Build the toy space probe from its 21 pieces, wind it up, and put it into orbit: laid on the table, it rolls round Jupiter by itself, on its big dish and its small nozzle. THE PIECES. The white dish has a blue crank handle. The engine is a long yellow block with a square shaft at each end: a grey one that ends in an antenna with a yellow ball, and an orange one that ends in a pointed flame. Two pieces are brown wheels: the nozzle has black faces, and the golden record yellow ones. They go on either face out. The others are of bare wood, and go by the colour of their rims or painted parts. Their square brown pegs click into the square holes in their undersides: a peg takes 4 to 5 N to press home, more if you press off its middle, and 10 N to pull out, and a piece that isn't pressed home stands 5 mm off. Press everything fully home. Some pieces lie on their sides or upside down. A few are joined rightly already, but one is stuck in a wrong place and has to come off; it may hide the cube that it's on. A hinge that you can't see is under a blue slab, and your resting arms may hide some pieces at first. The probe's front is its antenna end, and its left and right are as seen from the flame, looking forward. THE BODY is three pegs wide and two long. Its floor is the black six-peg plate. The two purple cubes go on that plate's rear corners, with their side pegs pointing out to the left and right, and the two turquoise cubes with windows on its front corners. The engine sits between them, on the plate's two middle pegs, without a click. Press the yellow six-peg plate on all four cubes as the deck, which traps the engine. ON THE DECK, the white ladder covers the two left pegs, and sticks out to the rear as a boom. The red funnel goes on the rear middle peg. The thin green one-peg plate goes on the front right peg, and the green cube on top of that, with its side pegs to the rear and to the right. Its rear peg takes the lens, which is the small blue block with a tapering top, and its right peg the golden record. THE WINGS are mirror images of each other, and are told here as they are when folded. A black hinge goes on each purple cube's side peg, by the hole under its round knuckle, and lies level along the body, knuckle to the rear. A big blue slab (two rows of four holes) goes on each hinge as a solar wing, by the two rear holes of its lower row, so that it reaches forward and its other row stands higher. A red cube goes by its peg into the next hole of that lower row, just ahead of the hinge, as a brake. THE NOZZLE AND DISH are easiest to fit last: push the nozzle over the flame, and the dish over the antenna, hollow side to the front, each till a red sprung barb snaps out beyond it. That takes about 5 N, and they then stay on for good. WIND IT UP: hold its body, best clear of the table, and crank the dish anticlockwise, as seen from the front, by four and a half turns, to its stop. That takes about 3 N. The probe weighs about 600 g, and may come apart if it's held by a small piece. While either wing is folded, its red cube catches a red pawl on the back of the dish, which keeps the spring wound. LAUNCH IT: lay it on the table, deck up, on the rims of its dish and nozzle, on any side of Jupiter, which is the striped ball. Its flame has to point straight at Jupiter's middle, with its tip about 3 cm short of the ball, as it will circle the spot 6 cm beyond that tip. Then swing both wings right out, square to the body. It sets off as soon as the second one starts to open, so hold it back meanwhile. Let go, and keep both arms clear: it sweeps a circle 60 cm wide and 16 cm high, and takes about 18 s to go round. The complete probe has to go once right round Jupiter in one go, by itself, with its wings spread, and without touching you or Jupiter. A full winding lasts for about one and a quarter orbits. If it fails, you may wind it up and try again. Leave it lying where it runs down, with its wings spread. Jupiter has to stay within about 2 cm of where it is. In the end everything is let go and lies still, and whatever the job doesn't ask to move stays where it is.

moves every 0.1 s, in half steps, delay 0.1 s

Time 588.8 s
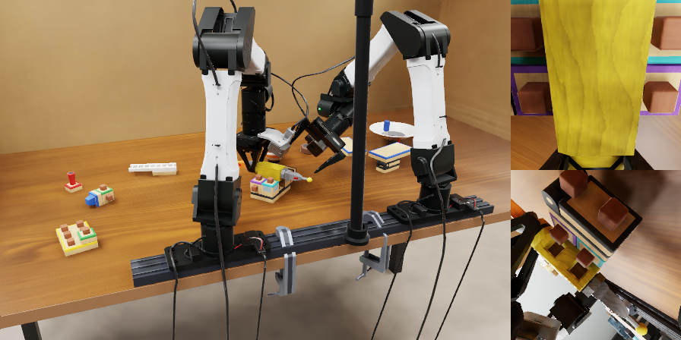C524 R530609518431554451571565471095 L500615515501600500447501415030

L502486499
L499486503
L499488503
L499492503
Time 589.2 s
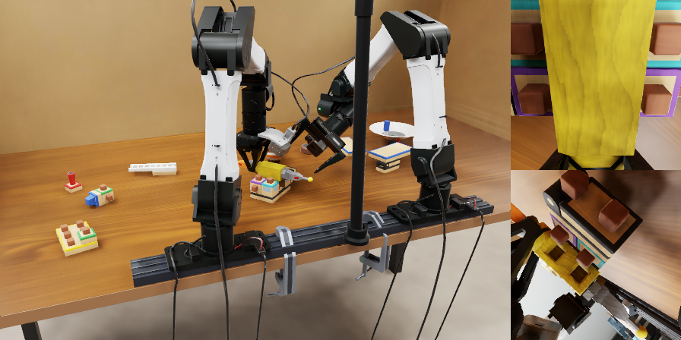C524 R530609518431554451571565471095 L500614515501600501448502415030

L499492503
L499492503
L499492503
L499492503
L499492503
L499494503
L501496504
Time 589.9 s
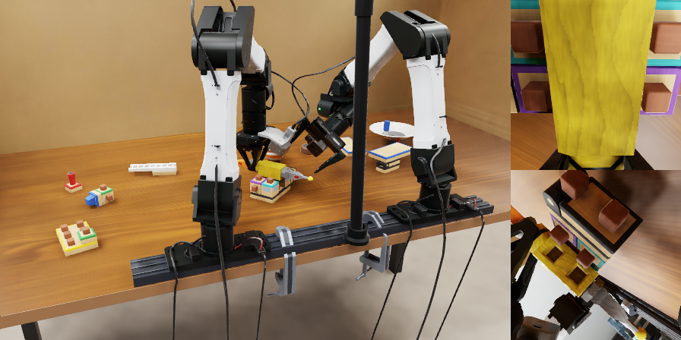C524 R530609518431554451571565471095 L500613515502600502448502415030

L501498504
L499498503
L499498503
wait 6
L501498504501500502490
L499500506
L499500506501500504490
L497502507
L498504508
L498506508
L499510506
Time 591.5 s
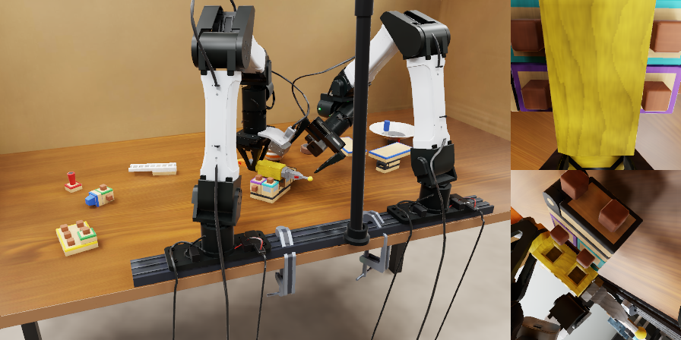C524 R530609518431554451571565471095 L500613515501600502448502415030

L498512504498500504490
L497514502
L496516501496500505490
L496518501493500504490
L496520501493500504490
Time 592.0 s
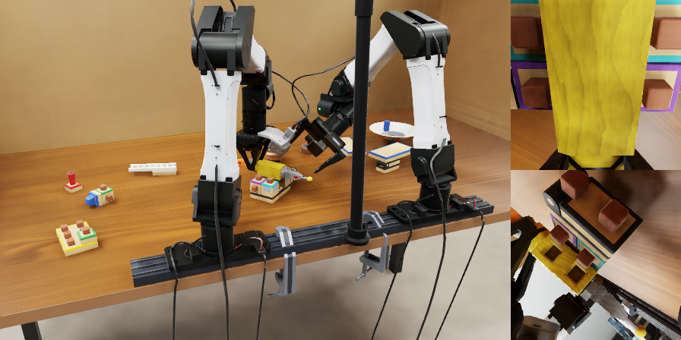C524 R530609518431554451571565471095 L500613515500600503448502415030

L497520499495500503490
L498518501495500503490
L497518499495500503490
L497518499495500503490
L497518499495500503490
L497518499495500503490
L497518499495500503490
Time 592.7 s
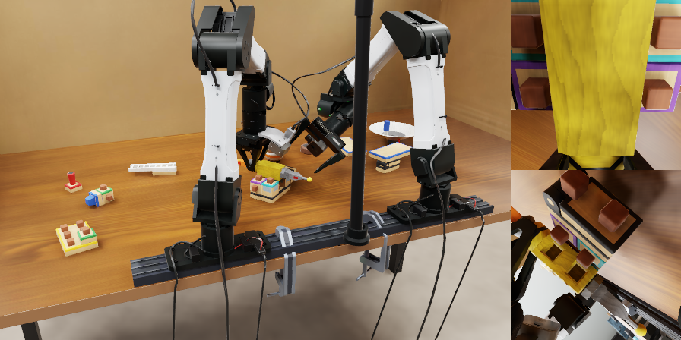C524 R530609518431554451571565471095 L500613515500600502448502415030

L497514499
L498508501
L500504500
hold
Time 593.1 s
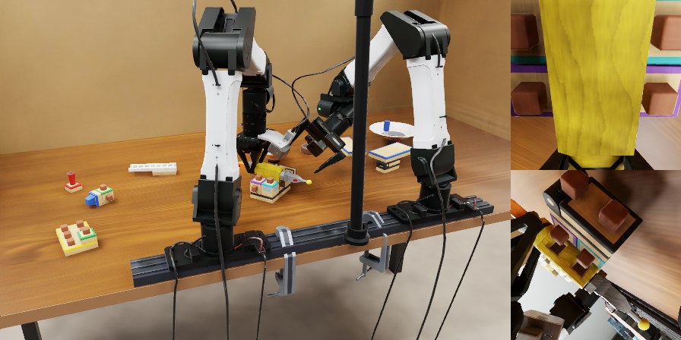C524 R530609518431554451571565471095 L500615515499600501448500415030

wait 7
L500502500
L500506500
L503512501502500496490
L504516499501500494490
